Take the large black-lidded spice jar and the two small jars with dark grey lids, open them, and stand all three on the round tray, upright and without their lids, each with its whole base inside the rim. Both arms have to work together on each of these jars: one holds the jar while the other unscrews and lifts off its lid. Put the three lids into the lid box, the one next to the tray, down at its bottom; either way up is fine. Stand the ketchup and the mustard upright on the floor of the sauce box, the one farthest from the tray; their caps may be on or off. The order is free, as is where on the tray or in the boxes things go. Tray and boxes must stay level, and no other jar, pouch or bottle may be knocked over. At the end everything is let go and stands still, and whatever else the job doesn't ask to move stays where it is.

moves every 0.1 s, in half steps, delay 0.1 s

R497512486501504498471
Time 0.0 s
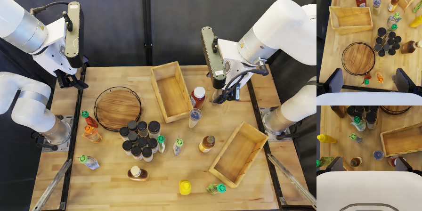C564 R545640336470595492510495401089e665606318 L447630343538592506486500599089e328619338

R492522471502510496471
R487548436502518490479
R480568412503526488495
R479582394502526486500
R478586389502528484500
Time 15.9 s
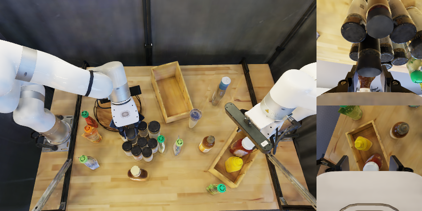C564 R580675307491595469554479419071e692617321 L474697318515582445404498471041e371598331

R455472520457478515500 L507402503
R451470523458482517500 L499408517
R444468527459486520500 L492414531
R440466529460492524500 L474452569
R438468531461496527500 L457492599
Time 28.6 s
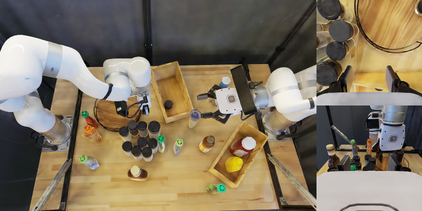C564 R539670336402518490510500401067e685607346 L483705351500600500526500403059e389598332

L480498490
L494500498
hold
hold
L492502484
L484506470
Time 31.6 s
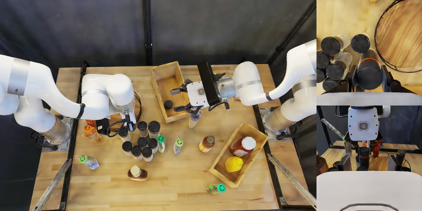C564 R509679348404525485515500401067e646600347 L472697334498600500526501403041e371599323

R383544553500498489500 L488428519500520496490
R384544552502496490500 L466450536500542496490
R384550545503496493500 L435490558501560498490
R384558541503498493500 L418518572501576498490
R391574524500498494500 L414534568499576502490
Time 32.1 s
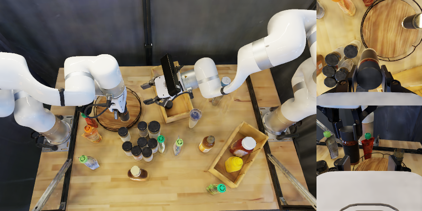C564 R476693360407533482519500402067e612612350 L458690346500600501469501405041e358602321

R396584511 L423538561498576499490
R408598497 L436556549498554499490
R416604489 L444574542497528501490
R429584488 L463576522497514501490
R439564490 L482572506
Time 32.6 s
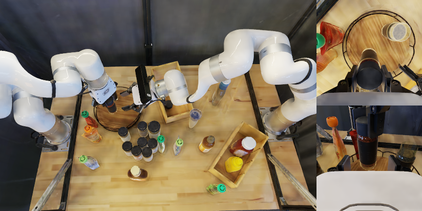C564 R456713359408534482519499402067e591629351 L446704357501600500437501423042e350605322

R441544491 L492550499
R444536490 L493534497
R454528492 L500514500
R461522495 L498504499
R479514498500500500460
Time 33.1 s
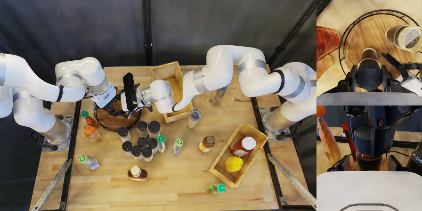C564 R443721357408534482519499402067e582643350 L445711357500600500437500423042e353604323

R494506500500500500460
R500500500500500500460
R500500500502500501460
R499500502502500501460
R500500500500500500460
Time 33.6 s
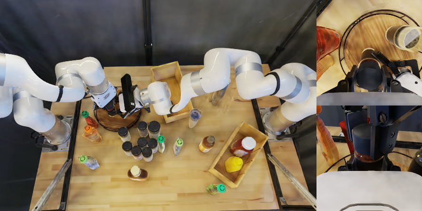C564 R442722356408534482519500402044e581646350 L445711357500600500437500423042e353604322

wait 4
L500500500500484500490
L500500500500468500490
L500500500502444501490
L500500500502424501490
L500500500500420500490
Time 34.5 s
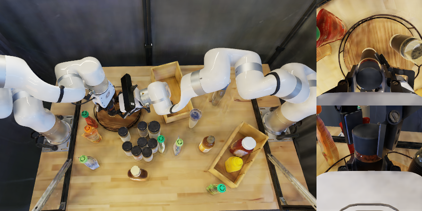C564 R442722356408534482519500402044e581646350 L445711357501600500484500401042e354604319

L500500500500416500490
L500498500501416503490
L500498500501416503490
L501496498502416501490
L501494498502416501490
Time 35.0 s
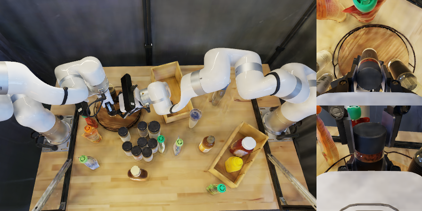C564 R442723356408534482519500402044e581646350 L445710357500600500565500424042e357605312

L498496499500426500490
L500498500500438500490
R499500502 L500484500502468501490
R499502502 L498470499
R499504502 L500464500
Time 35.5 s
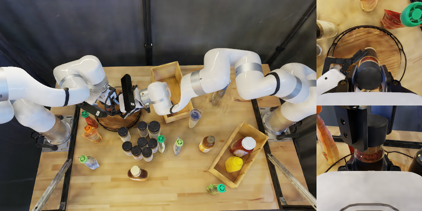C564 R442723356408534482519500402044e581647350 L445707357500600500587500451042e358606306

R499506502 L502464501
L501480503
L501496503
L496504500
L496504498
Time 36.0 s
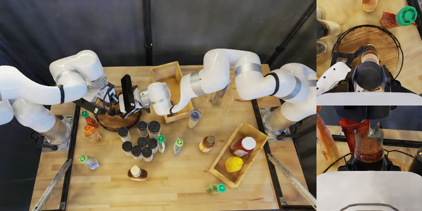C564 R442723356408534482519500402044e581647350 L445702357500600500587500451042e356608305

L496502498
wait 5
R500500500500500500524
R502498501500500500524
R502498501500500500521
R504500502500500500506
R520494504
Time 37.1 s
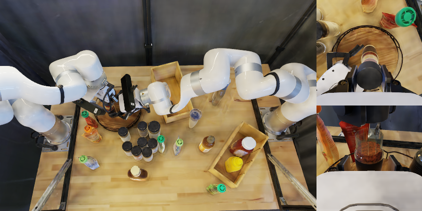C564 R442723356408534482519500402067e582644350 L445702357500600500587500451042e356608305

R534484506
R556464512
R574450515
R584428517 L510500506500504500490
R586410516 L520498510500506500490
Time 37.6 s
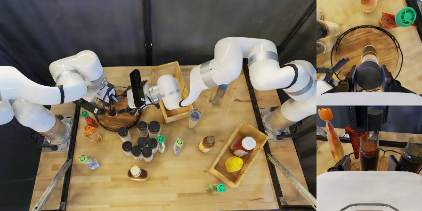C564 R457712359408534482519500402067e592629351 L446702357500600501587500450042e358606306

R593402510 L540494519500512500490
R598400504 L558490528500518500490
R607412486498502504500 L576488536497524501490
R615424474500504506500 L587486540498528499490
R621446459500504506500 L593486543498526499490
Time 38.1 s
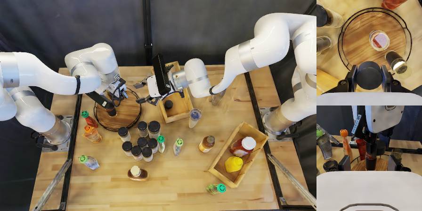C564 R483689359407532484517500401067e618608350 L461700365500600501576500435042e372601317

R623456449499504508500 L590486544497526501490
R626462446497502507500 L593486543498528499490
R626460446497502507500 L595486543498528499490
R624460445499504508500 L592488544500528500490
R623460443500502511500 L594492545499528497490
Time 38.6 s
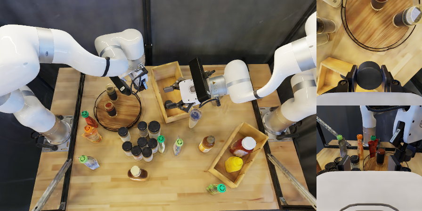C564 R514678347404524488512500401067e652600346 L484696377499600501556501417041e391599335

R620460446500502511500 L593506543498532499490
R616462450499502508500 L592518544500536500490
R582470463500500506500 L582544538498528499490
R552478474502500505500 L571564533498518499490
R525492487 L547584524497508501490
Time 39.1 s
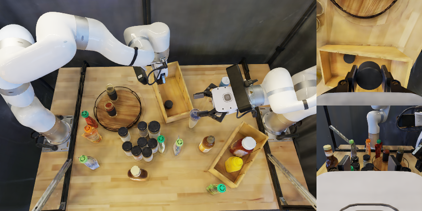C564 R538670337402518491509499400067e681606343 L506703387500600501530501405041e409606351

R507498494 L532594517
R503504499 L513602510
R503504499 L503604503
L496596500
L494586500
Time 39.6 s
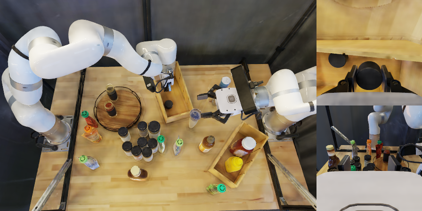C564 R539670336402517490510500400067e685608342 L511728389500600500530500405041e420614359

L496566500
L496550500
L497532501
L497522501
L499510502
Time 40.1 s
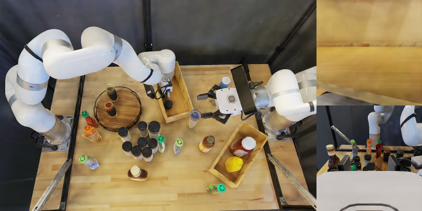C564 R539670336402518490510500400067e685608342 L510740389500600500530500405042e425619361

hold
hold
hold
L499498502500500500519
L500498500500500500519
L500496500500500500517
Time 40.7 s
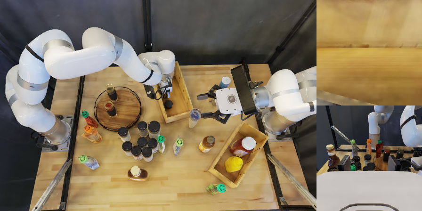C564 R539670336402518490510500400067e685608342 L510740389500600500530500405056e425619361

L500496500500500500506
L502482501
L500468500
L503430499
L502402496
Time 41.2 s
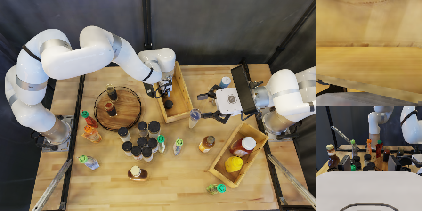C564 R539670336402518490510500400067e685608342 L509733389498600499530500405059e422616359

L502382484
L498378467
L492396440502526496512
L486414425502552496512
L477444399500566500509
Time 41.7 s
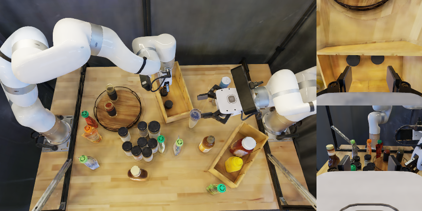C564 R539670336402518490510500400067e685608342 L507707378499600499511500401068e411606349

L475460388501576498500
L472480380500572500500
L470492379502566501500
L471498386500562500500
L472498395500558500500
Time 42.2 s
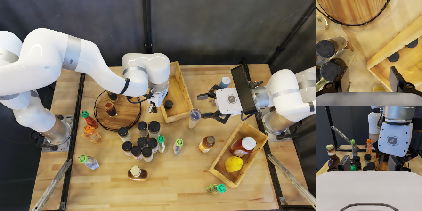C564 R539670336402518490510500400067e685608342 L500701345500600500442500418070e400601338

L480498429500540500500
L485498453500524500500
L492500482500510500500
L499500493
hold
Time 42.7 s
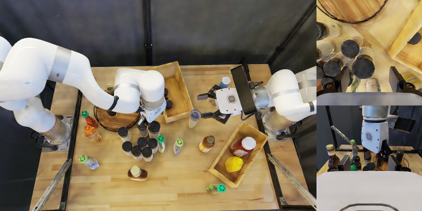C564 R539670336402518490510500400067e685608342 L497701336500600500430500429070e397599334

hold
L499512487
L501524472
L498552473
L497572481
L493560491
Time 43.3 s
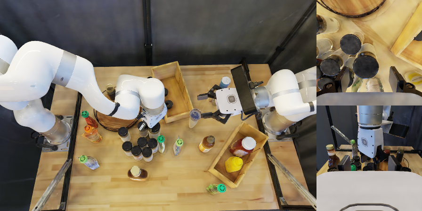C564 R539670336402518490510500400067e685608342 L498710332501600500430501428070e400600335

L493538497
L497516501500500500460
L496506498502500501460
L500500500500500500460
L500500500500502500460
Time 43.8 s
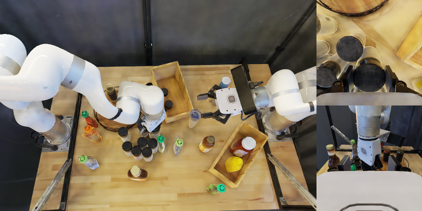C564 R539670336402518490510500400067e685608342 L498715331500600500430500429054e403601337

L500500500500500500460
L500500500500500500460
hold
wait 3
R491504505500500500511 L500486500
R483508510500502500511 L500472500
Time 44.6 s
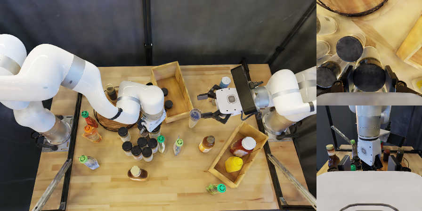C564 R539670336402518490510500401070e682606342 L497714331499600500430499429054e402601336

R467518523500506496507 L504446500
R453524530500506494500 L504432500
R438532539499508491500 L507414499
R428540548499510491500 L506404500
R424540549499512491500 L508398501
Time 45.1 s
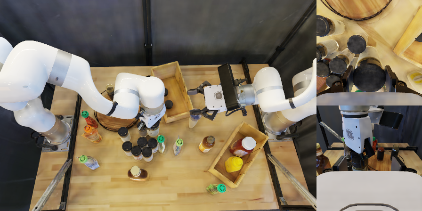C564 R524677347403523498502500400077e663601342 L497694331498600500430499429054e395599333

R424544549498512488500 L508398501
R423542546497510490500 L502400505
R422542548499510491500 L497402512
R423546544499510491500 L468444547500506496490
R422548542499510491500 L441484580500514496490
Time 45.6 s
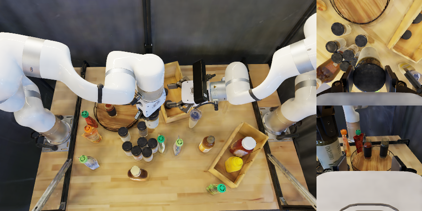C564 R506687358405530507493500400077e639601347 L494675335501600500427500432054e387598330

R425556536499508493500 L418518598502512501490
R426560532498506495500 L417528598502512501490
R432568524 L415546595499512502490
R432572518 L420556590500512500490
R437576511 L434584570500508500490
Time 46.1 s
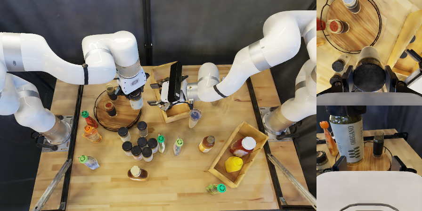C564 R487702365407534511489500401077e616608354 L474684360500600501417501444054e376598326

R439578507 L448606552
R448564507 L466604525
R454550507 L482588506
R456534506 L494558498
R457530504 L494538498
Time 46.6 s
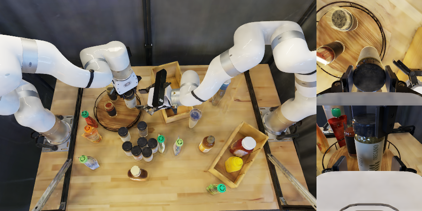C564 R473717367407535510489500401077e599621358 L467707367501600500417501444054e377598327

R456526506 L498516499
R456524506 L499504497
R465518505
R473512502
R487506501502500501460
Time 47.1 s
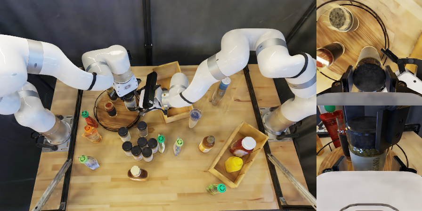C564 R464722368407535510489500401077e593627358 L467708367500600500417500444054e378598328

R496502500502500501460
R500502500500500500460
R499500502500500500460
R499500502500500500460
R500500500500500500460
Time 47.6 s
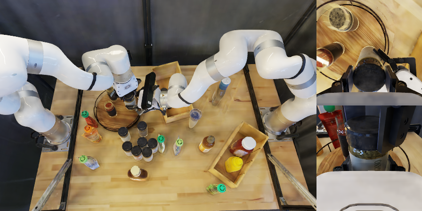C564 R464722367407534511489500401055e592628358 L467708367500600500417500444054e378598328

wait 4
L500500500500486500490
L500500500500470500490
L499500502500446500490
L499498502500426500490
L500498500500418500490
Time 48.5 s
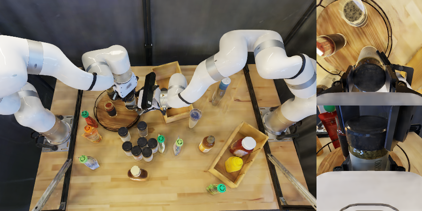C564 R464722367407534511489500401055e592628358 L467708367500600500447500415055e379598328

L500498500500414500490
L500498500500414500490
L502498501500414500490
L502496501500416500490
L502494501500416500490
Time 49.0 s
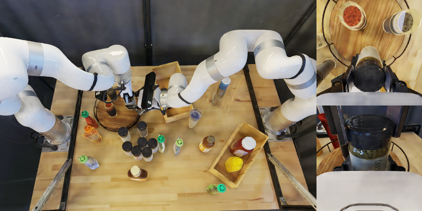C564 R464722368407535511489500401055e592628358 L467707367500600500531500405055e379598326

L500496500500426500490
L498498499500438500490
R498500499 L498484499500468500490
R498502499 L500470500
R500506500 L501464503
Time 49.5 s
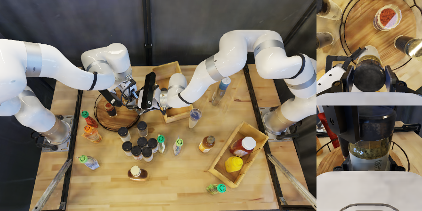C564 R464722368407534511489500401055e592629358 L467703367500600500569500427055e378598324

R499506502 L498464504
L499480502
L501496503
hold
L497504501
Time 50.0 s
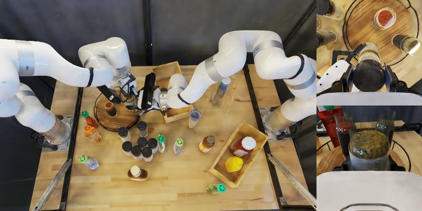C564 R464723367407534511489500401055e592629358 L467699367500600500569500427054e377598322

hold
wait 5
R502500501500500500523
R503500499500500500523
R503500499500500500520
R504500500500500500506
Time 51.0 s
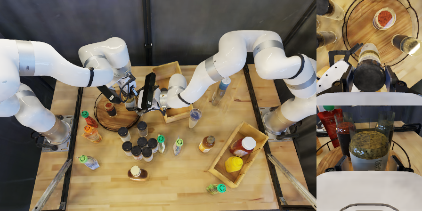C564 R464723368407534511489500401077e593628358 L467699367500600500569500427054e377598322

R519492497
R532484496
R554466494
R574452494
R584430491 L506488502
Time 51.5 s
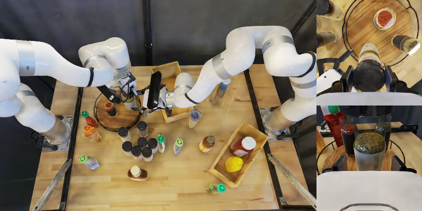C564 R477715366407534510489500401077e604618356 L467699367500600500569500427054e378598324

R584414491 L510478502
R586404486 L545484512501504498490
R588400480 L573496522500510500490
R594408467500496504500 L591514525499520502490
R597414458501490509500 L602526525500526500490
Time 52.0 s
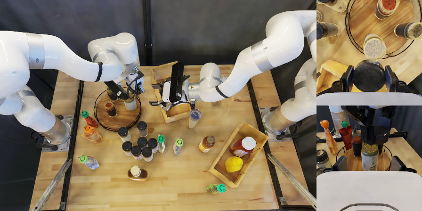C564 R499691361406532509491499400077e631603349 L483698373500600501560501420054e389599333

R603432445500486511500 L603536523498524499490
R606440438502486512500 L600540524497522501490
R608448432502486512500 L600542526497522501490
R606446431501486513500 L600544526498522499490
R600448435502486512500 L593554525498522499490
